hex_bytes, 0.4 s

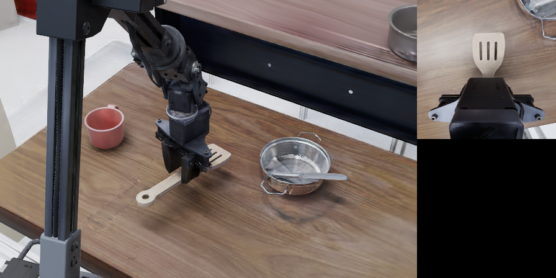R -34 541 581, 0 100 -1, 70 -1 -72, 25. Camera 589, 0 64 76, 100 0 0

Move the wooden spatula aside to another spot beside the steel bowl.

8929DD74A7FC7F19D4FFF
